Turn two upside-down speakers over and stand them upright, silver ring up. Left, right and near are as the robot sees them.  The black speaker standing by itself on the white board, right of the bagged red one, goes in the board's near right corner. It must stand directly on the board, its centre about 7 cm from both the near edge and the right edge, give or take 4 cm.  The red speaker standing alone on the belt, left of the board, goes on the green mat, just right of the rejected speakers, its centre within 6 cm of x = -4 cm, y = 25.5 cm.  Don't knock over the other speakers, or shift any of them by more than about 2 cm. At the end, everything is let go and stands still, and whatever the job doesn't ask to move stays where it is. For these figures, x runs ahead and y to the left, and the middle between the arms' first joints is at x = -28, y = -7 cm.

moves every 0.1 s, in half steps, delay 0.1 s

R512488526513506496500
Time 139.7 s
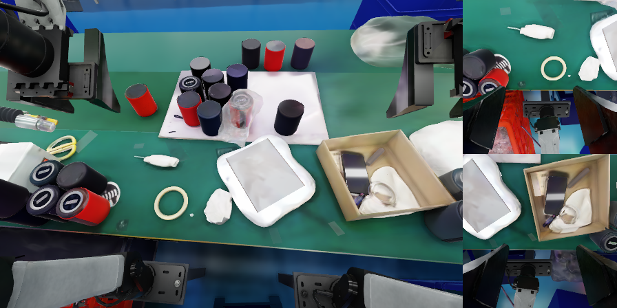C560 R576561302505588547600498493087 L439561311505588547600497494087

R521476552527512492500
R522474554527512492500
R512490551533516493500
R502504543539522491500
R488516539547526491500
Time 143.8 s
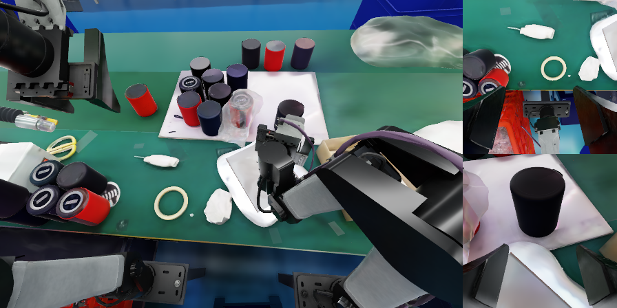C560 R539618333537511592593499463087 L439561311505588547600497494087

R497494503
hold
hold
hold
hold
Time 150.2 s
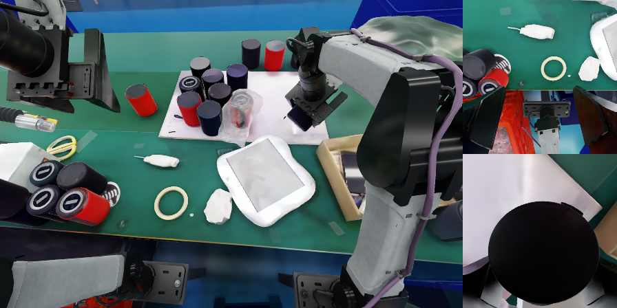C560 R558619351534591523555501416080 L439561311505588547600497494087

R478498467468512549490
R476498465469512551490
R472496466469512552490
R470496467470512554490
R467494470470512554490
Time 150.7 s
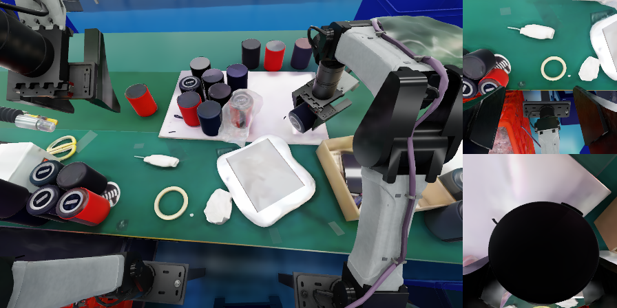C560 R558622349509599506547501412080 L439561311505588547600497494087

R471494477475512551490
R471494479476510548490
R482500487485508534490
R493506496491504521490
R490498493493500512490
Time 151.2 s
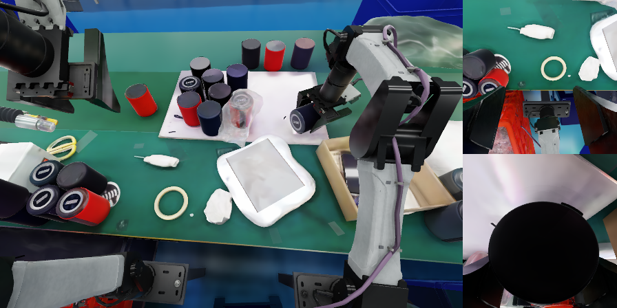C560 R559627350489599497539501408080 L439561311505588547600497494087

R484502488493498510490
R479504479491498511490
R480508473489498512490
R479514471487498512490
R481510476489498512490
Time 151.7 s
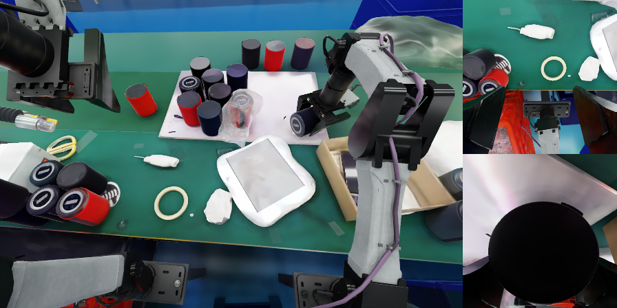C560 R559630348488599493539498408080 L439561311505588547600497494087

R481506483493498510490
R486504487496498507490
R490504493497498505490
R493504498501498502490
R496504501
R496504501
R496504501
R496504501
R496504501
R496504501
R496504501
R496504501
R496504501
R496504501
R496504501
R496504501
R496504499
R496504499
R496504499501498502514
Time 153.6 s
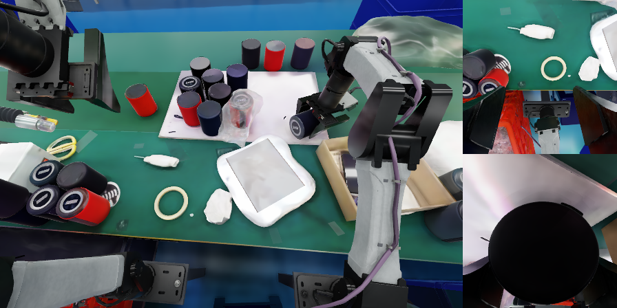C560 R559631348488599492539497408080 L439561311505588547600497494087

R496504499501500502509
R496504499501500502508
R497500497
R499496496
R499496496
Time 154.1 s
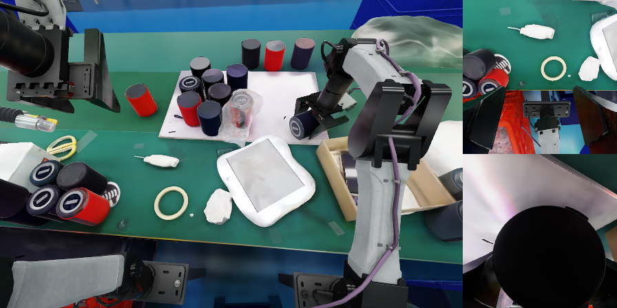C560 R559632349487599493540499408087 L439561311505588547600497494087

R499496496
R504484484493502496500
R507472473488502495500
R522466498498504486500
R536464525512504476500
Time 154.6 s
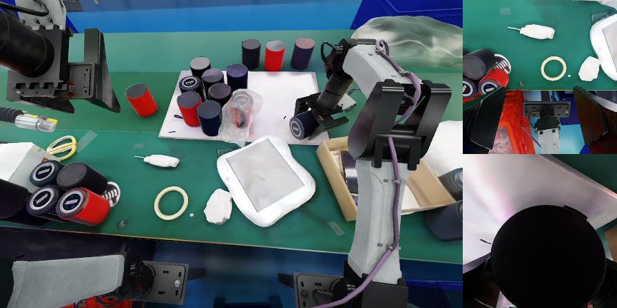C560 R558631348487599492540498408087 L439561311505588547600497494087

R540456530519506463500
R540452524520508453500
R538440523526508445500
R528420525533506441500
R526414524536506436500
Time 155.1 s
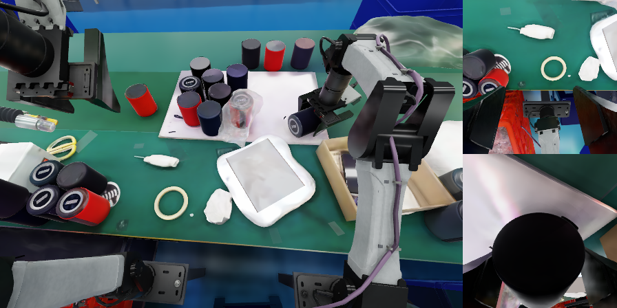C560 R562630351506600500539497408087 L439561311505588547600497494087

R529418523538508435500
R533428520537510433500
R533432520537510433500
R531430522539510433500
R531424520542510434500
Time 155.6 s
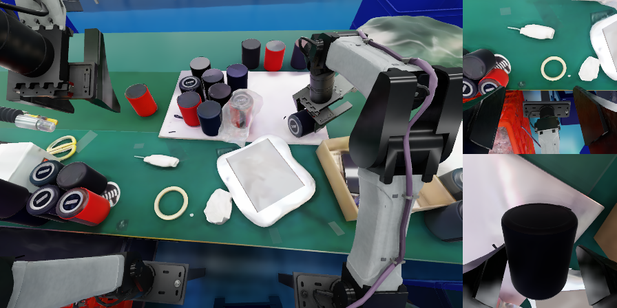C560 R562625351537592513540497408087 L439561311505588547600497494087

R529422521543510434500
R529418521546510435500
R527422523546510435500
R526426524548510434500
R524440520545510439500
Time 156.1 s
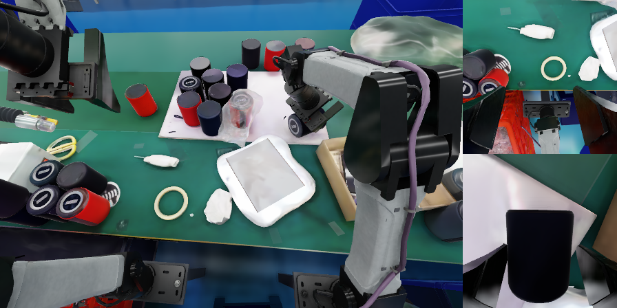C560 R562624351564572526540497408087 L439561311505588547600497494087

R520452513542508442500
R514462513534508459500
R510464512527506471500
R507468510522504481500
R508474506516504485500
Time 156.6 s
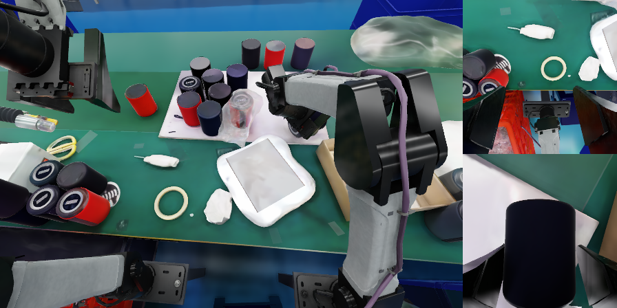C560 R562628351575557533540499408087 L439561311505588547600497494087

R507478502513504486500
R509476502511504487500
R510480499510504485500
R510482497508504485500
R511486495506504484500
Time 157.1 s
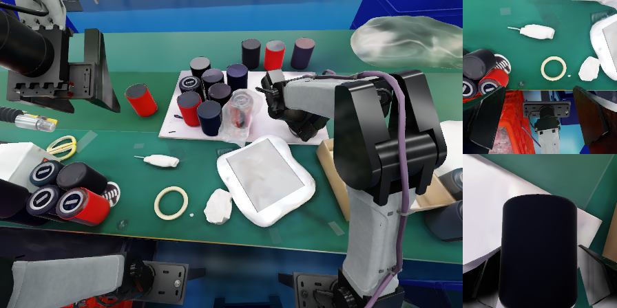C560 R562630351575557533541500409087 L439561311505588547600497494087

R513488494504504484500
R513486494504504484500
R513486494504504484500
R511484495504504484500
R511484495504504484500
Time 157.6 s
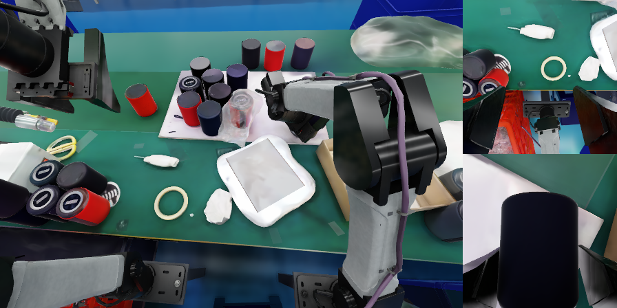C560 R562630351575557534540501409087 L439561311505588547600497494087

R511484495504504484500
R513484494504504484500
R513484494504504484500
R512486497502504487500
R510488497502502491500
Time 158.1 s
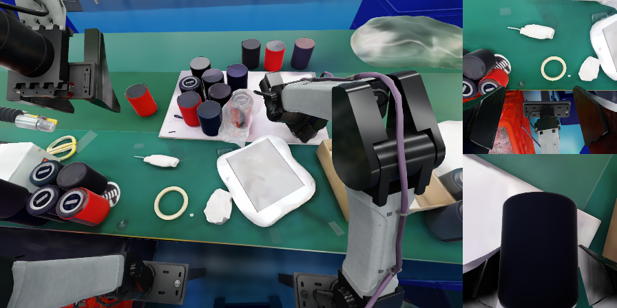C560 R563629351578553534540500408087 L439561311505588547600497494087

R508492498
R504496499
hold
hold
hold
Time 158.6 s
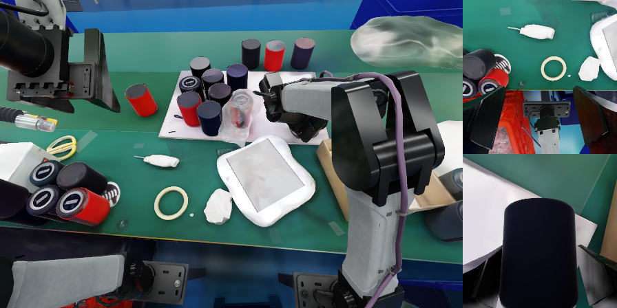C560 R563628351579551534539500408087 L439561311505588547600497494087

R501500498498500501460
R501500498498500501460
R501500498496500501460
R501500498496500501460
R501500498498500501460
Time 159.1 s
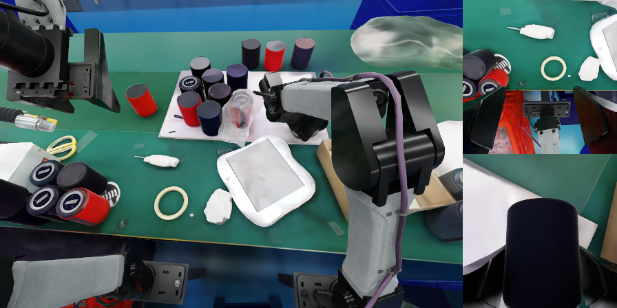C560 R563628351579550534539501408081 L439561311505588547600497494087

R507476494497502497490
R514452490497502490490
R508438477488508503490
R500426471487512518490
R490418488491518536490
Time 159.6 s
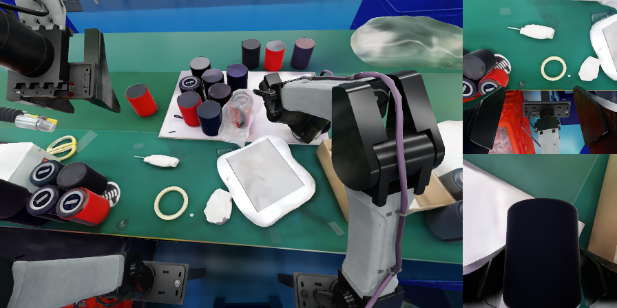C560 R564625346580553527538490408081 L439561311505588547600497494087

R487422499497522547490
R488438503498526552490
R488460501494526554490
R482486495491526555490
R476500494487524558490
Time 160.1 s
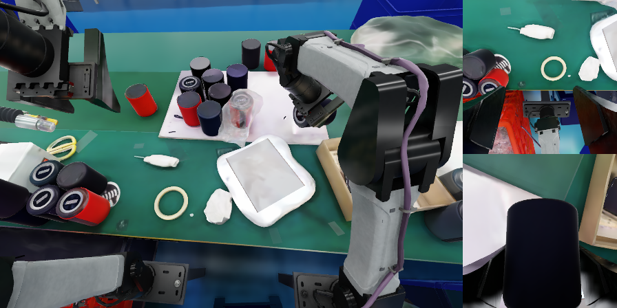C560 R562614348565575515527496404081 L439561311505588547600497494087

R472498498490524561490
R470492504495524562490
R469488507497524563490
R467488509499522563490
R464488512500520565490
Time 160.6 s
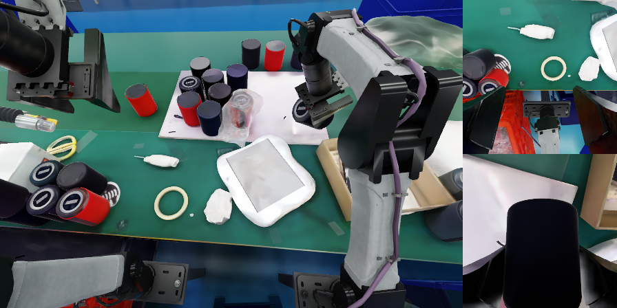C560 R560615348538592501515495401081 L439561311505588547600497494087

R463486517502520566490
R462484526505520567490
R461482530507520569490
R462480540513518569490
R461478544516516570490
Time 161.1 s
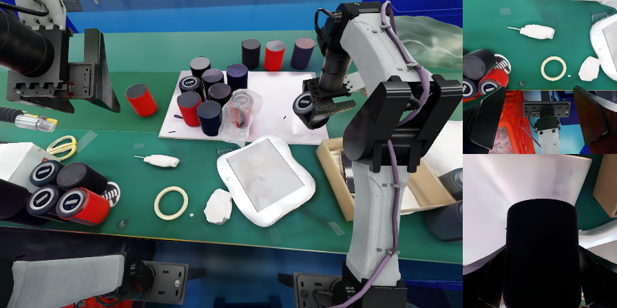C560 R559616351507600497504497400081 L439561311505588547600497494087

R462472548520516569490
R462470550522514571490
R464466548523512573490
R466468549523512574490
R471478544521512573490
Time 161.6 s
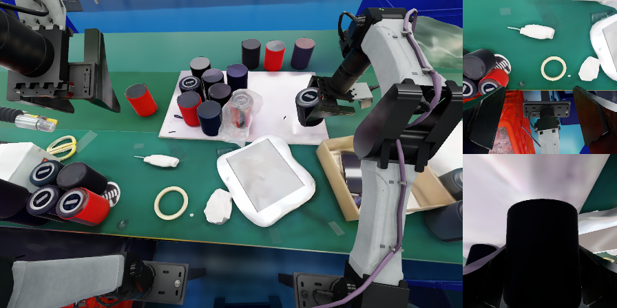C560 R558615355474597502492500400081 L439561311505588547600497494087

R476486538520510571490
R477496527515508560490
R480500524514506550490
R479498523513504540490
R480490524516504533490
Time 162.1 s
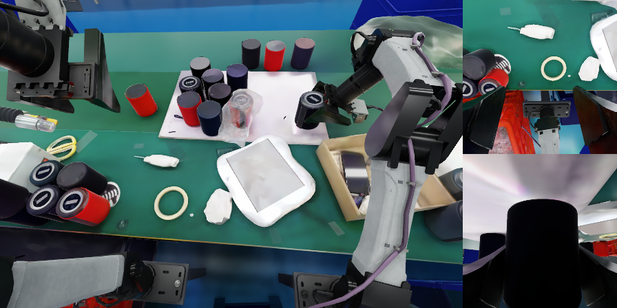C560 R558620355453588502486495401081 L439561311505588547600497494087

R486484525515502523490
R492482523515502516490
R496482524516502512490
R502484522515502508490
R505488519514500504490
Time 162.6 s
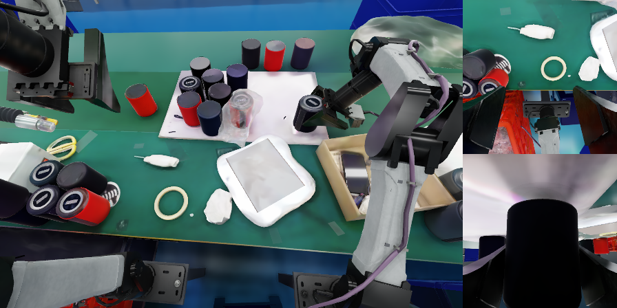C560 R558623354451587501486493401081 L439561311505588547600497494087

R509490516511500501490
R507488517511500503490
R503484518512500507490
R499482519513502509490
R498480521513502511490
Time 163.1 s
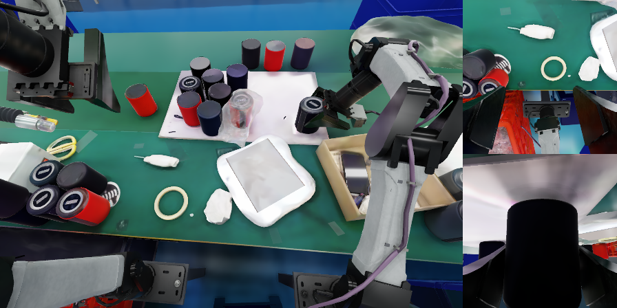C560 R559624354455589500486493401081 L439561311505588547600497494087

R496480522513502511490
R496480522513502511490
R495480520513502511490
R493480519512500511490
R489480513510500512490
